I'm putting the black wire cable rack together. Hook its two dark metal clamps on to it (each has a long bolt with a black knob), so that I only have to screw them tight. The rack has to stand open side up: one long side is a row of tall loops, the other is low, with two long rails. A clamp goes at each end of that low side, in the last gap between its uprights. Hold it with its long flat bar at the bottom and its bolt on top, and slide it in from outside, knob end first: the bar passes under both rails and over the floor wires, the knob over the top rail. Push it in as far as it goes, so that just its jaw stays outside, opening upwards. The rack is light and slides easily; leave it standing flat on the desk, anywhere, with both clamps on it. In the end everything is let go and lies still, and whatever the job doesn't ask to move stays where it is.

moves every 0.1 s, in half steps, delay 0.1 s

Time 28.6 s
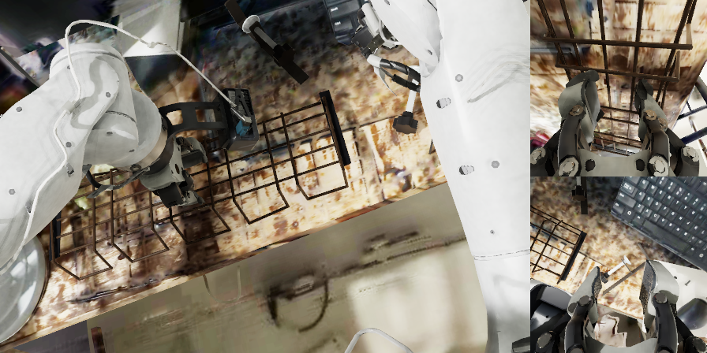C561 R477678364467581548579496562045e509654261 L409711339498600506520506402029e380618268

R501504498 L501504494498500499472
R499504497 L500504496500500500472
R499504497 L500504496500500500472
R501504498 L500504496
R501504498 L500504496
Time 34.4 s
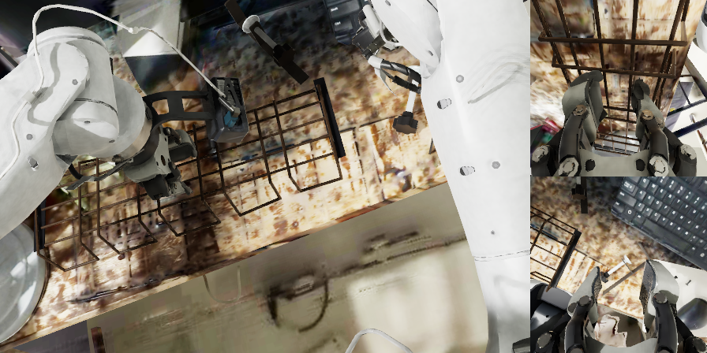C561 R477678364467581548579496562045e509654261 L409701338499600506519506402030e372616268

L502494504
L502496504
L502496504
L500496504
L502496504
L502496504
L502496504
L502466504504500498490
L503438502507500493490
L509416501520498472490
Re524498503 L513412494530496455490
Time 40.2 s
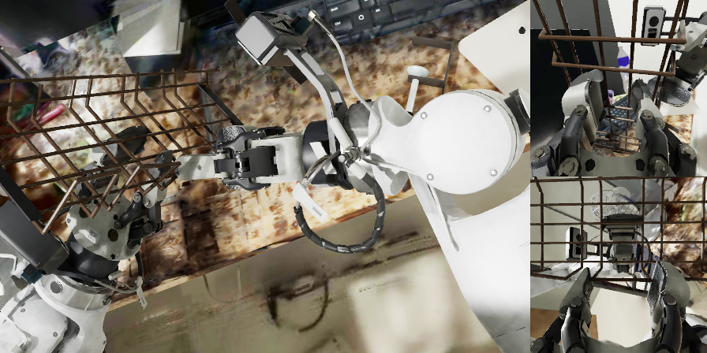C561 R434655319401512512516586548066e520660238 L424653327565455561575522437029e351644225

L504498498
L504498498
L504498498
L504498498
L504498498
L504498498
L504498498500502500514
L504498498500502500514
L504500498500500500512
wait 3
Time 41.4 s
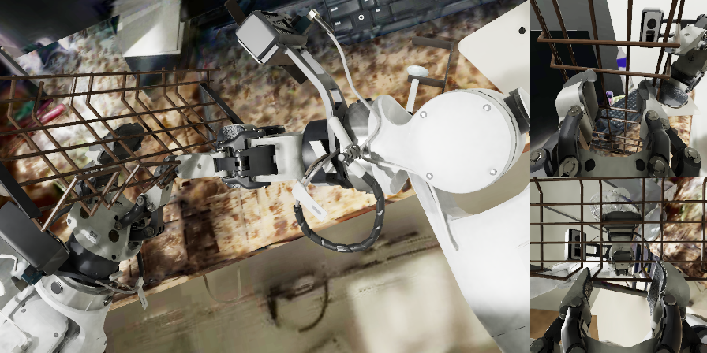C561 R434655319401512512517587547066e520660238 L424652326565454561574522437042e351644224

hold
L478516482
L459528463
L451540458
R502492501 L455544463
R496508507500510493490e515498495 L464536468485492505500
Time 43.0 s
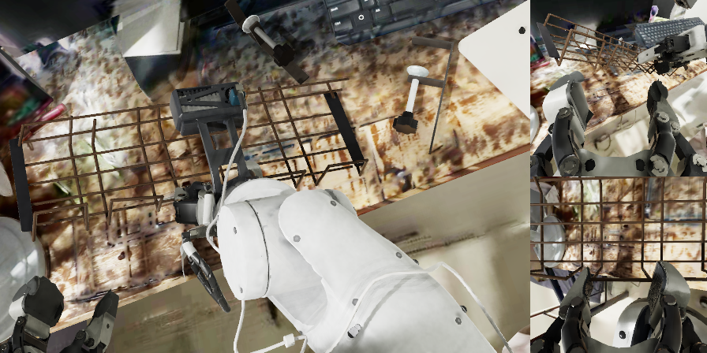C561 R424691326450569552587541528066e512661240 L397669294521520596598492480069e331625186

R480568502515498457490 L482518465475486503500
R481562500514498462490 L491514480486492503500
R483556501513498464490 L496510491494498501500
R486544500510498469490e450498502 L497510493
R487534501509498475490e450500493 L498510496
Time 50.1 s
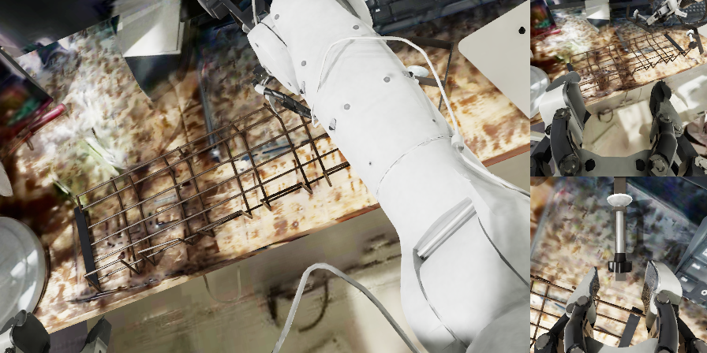C561 R441708378465582545579500562050e499640280 L395671290514530594599491488072e330622182

R498506503498500499460
R500500500500500500462
R500502500500500500473
R500502500500500500473
R500502500500500500473
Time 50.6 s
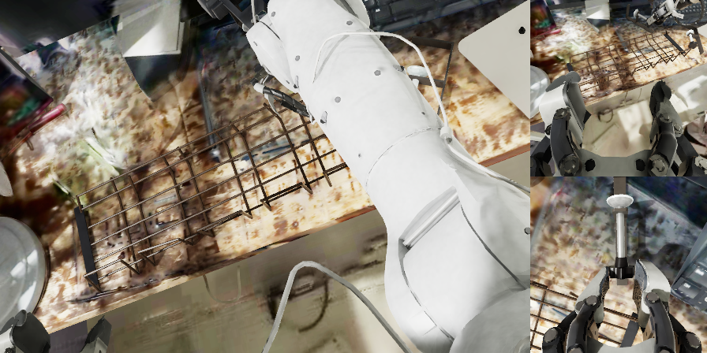C561 R441710379465582545579500562028e497638282 L395671290514530594599491488072e330623183

hold
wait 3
R501474498 L507522519486492500500
R501448498500502500490 L513546536474482500500
R508422498508520505490 L525562563464472501500
R517416492514534508490 L531580576452464501500
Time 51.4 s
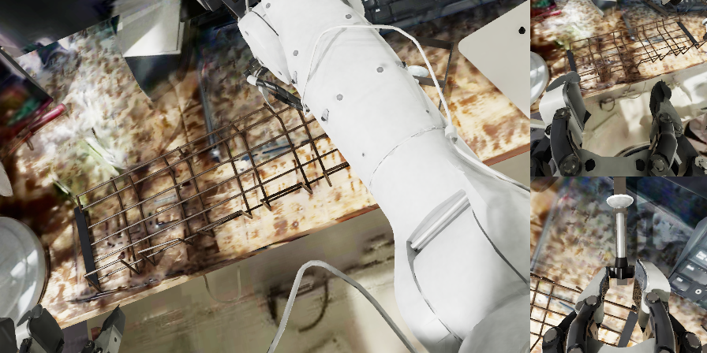C561 R442700379467581548583500556028e500641279 L396682295502549587600493502072e339633189

R522454480517540511490 L537574584453464499500e621614604
R523490479517544511490 L537570584457468501500e652600588
R514532481508528505490 L525564563462470500496e633568571
R500546488503508502490 L519546549472476499500
R503532495 L509522527487488499500
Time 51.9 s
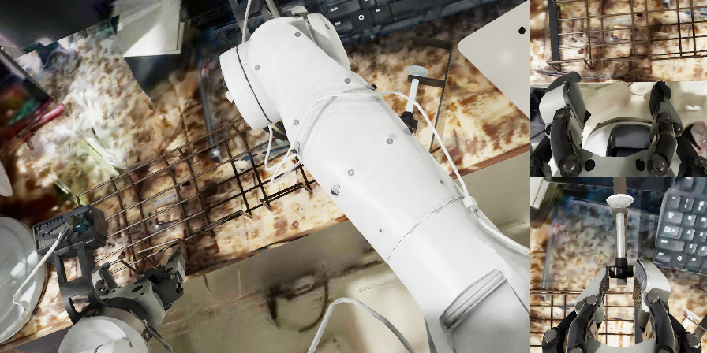C561 R446697376478573564595500533028e503649270 L402699310482575564596499528070e362652208

R505516496 L503502514e518504509
hold
hold
hold
hold
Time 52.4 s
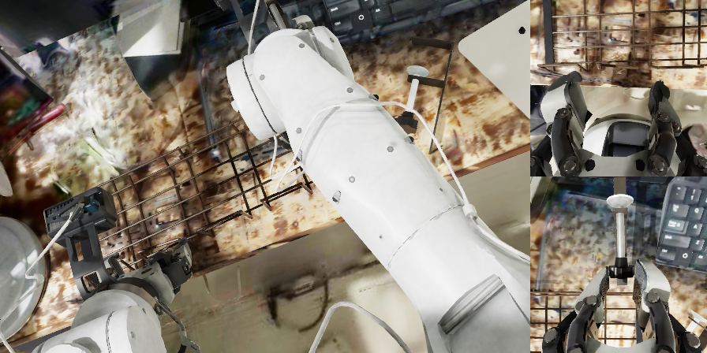C561 R446700376478573564595500532028e502650269 L403700312480577561595500531069e368654212

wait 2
R498514499498502503490 L493512515
R498528499497504505490 L486522529
R499534497497504505490 L484528533e541512495
R499534497497502505490 L488526530e553514491
R499520497 L493532519
R499508497 L488528519
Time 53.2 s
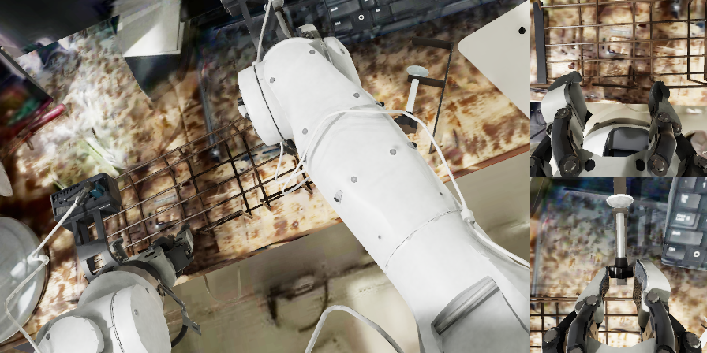C561 R446706376477574564595504530028e501650268 L401707319481577561595500531069e374656211

L493516512500498500460e525504497
L497504505500498500460e520504494
L501502498501498498460
L501500498500500500460
L501502498500500500460
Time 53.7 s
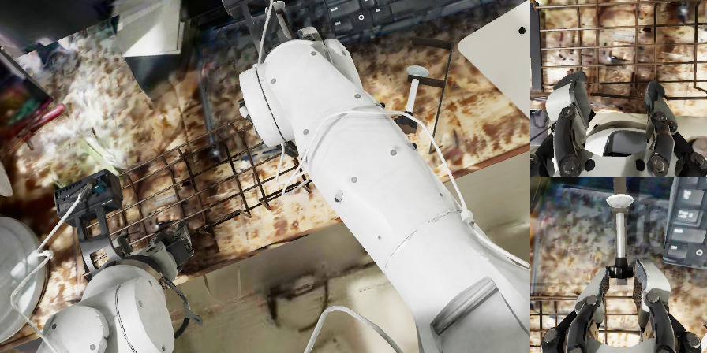C561 R446706376477573564595504530028e501650268 L400708321480577561595500531060e378656211

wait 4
R500506500
R500512500
R500510500
R500506500
R499504502
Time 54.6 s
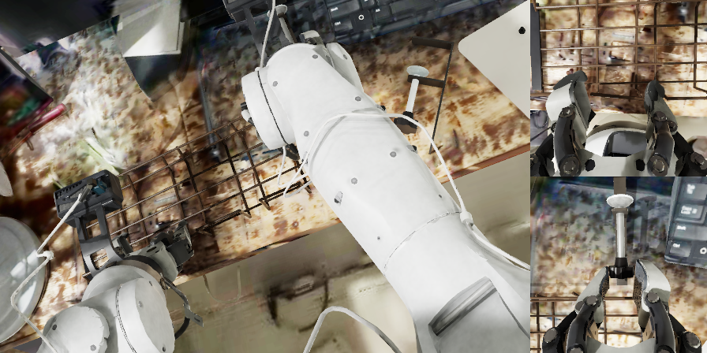C561 R446708376477574563595504530028e500650268 L400708321480576561595500531060e378656211

R502506501
R502506501
R501506503
R500508500
R500500500
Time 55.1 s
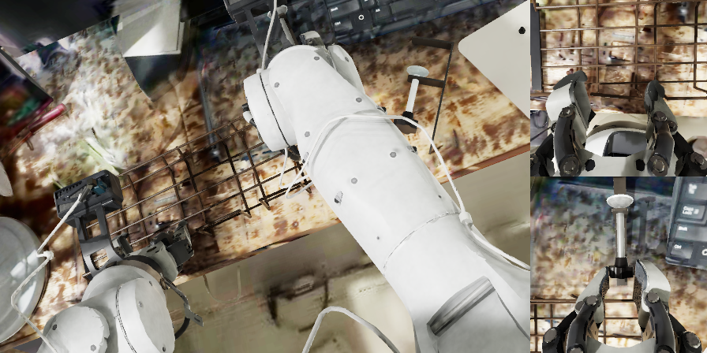C561 R445709376476573564595505530028e500650268 L400708321480576561595500531060e378656211

R500500500
hold
hold
hold
R501496487503500499490
R504492472
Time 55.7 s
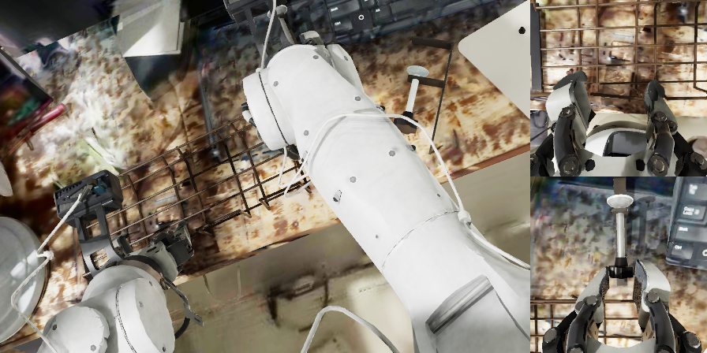C561 R446708376477573564595504530028e500650268 L400708321480576561595500531060e378656211

R505496470499498497490
R508500476
R508498484495500497490
R507496485490500496490
R505492489492500497490
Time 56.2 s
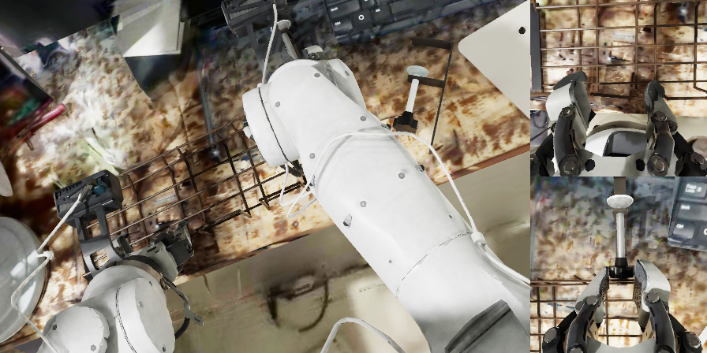C561 R447708369478576561595504530028e503652264 L400708321480576561595500531060e378656211

R505490492494500499490
R506496487495500497490
R507498485495500497490
R507500481494500499490
R509502478492500497490
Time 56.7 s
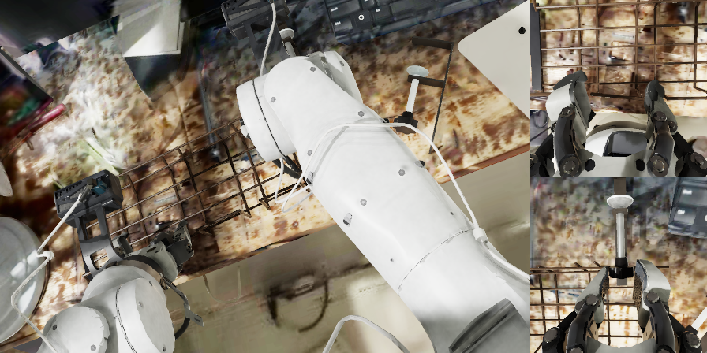C561 R448707365480580556595504530028e504653264 L400708321480576561595500531060e378656211

R510502473495500497490
R510500473497500498490
R512502465492498497490
R514502462489500495490
R511498467492500497490
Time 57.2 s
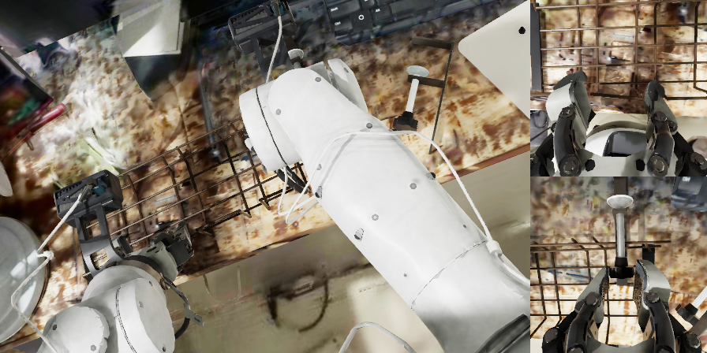C561 R451708358482585550596503529028e507654262 L400708321480576561595500531060e378656211

R508498472
R508500479
R506500483
R504500490
R503502495
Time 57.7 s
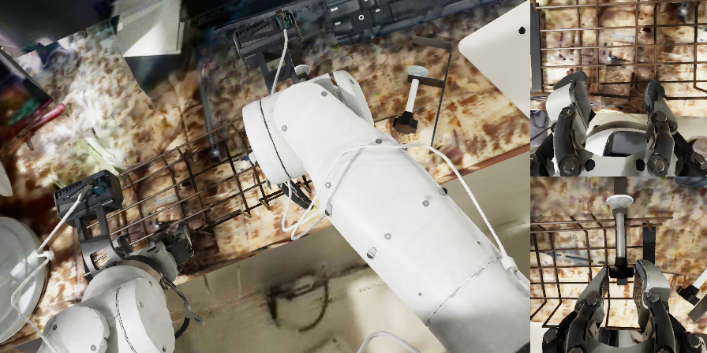C561 R452707353482586548595504530028e510655259 L400708321480576561595500531060e378656211

hold
hold
R503500499501500498517 L500500500498500499514
R503500499501500498517 L500500500498500499509
R501502498500500500514 L500500500500500500507
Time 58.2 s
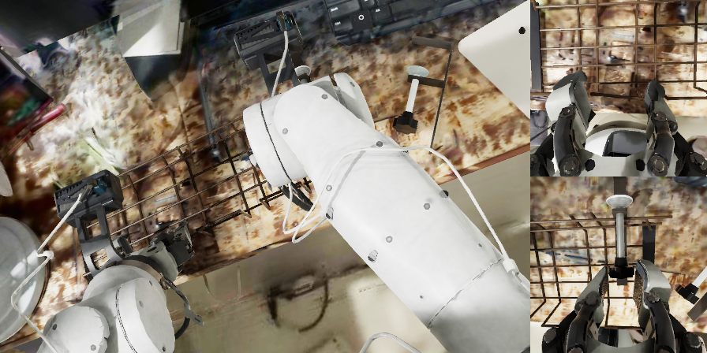C561 R452707353482585549595503530034e510655259 L400709320480577561595500531064e378656211

L498494503
L498496503
L498494503
L498494503
R503478492 L503478492
R505458484 L507460478
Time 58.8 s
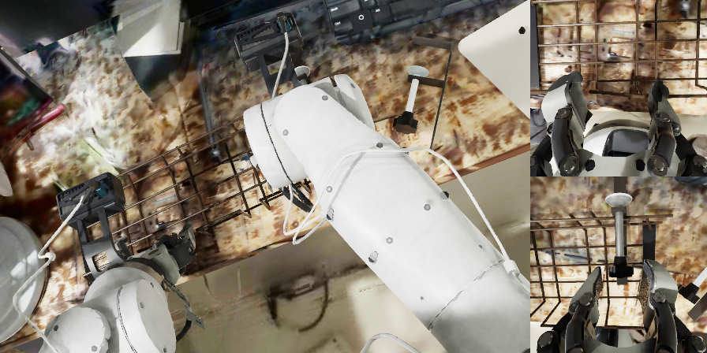C561 R453707352482586548595503530043e511655259 L400708319480577560595500532068e378656210

R509434482 L509442475e515504469
R514426478500502500500 L509434475e526504466
R547458508493520507509 L508440479
R578500534487538513509 L504448486
R601530549482548514514 L500468496e528502485
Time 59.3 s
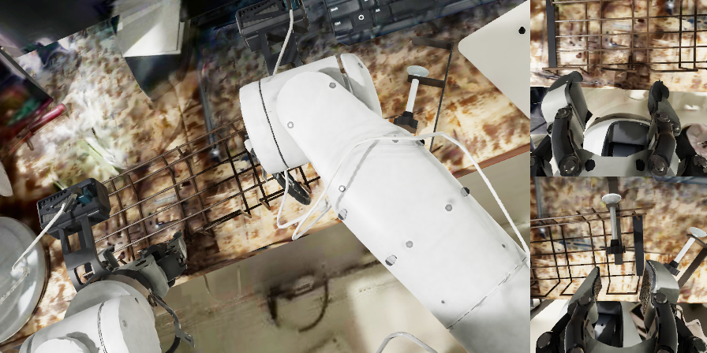C561 R459696351483587547598508521048e514655259 L402697313480577560595500531068e380657205

R599538550482548514510 L499486502e539502482
R591536550484546514513e505484529
R580532545484542514509e505482534 L495496504
R564524537487530509508 L495494504
R546516529493522507500 L495494504e523500493
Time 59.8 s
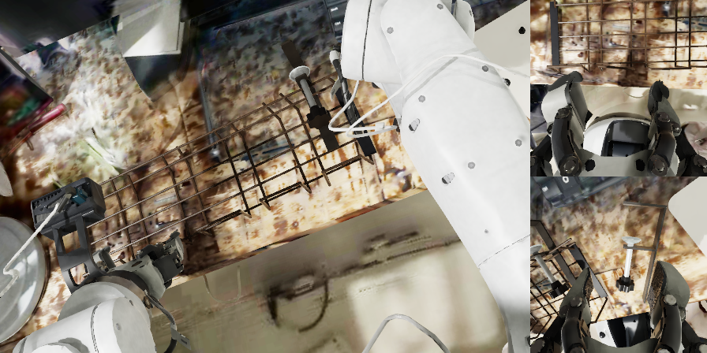C561 R483705362489592538595520478067e515652264 L403695312480577560595500531068e385657202

R521506515497510505500 L495494504e523500493
R506502506 L496496502
R497498501 L495494504
L497494505
L498494503
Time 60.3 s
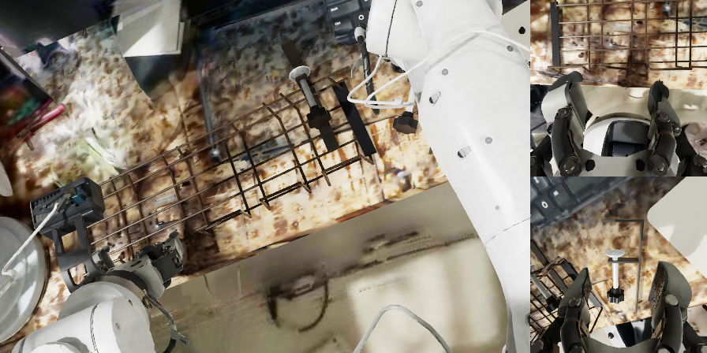C561 R485706364489592537594522473069e515651266 L403695312480577560595500531068e387657201

L498494503
L496494502
L498494503
L498496503
L496496502
L496496502
L498496503
L499496502
L499496502
L498496503
L498496503
L499496502
L499496502
L498496503
L498496503
L499496502
L499496502
L498496503
L498496503
L499496502
R500516500499502497500 L499496502
R500534500500502496500 L498496503
R499542502 L498496503
R501542503 L499496502
R499536506 L499496502
R499530509 L498496503
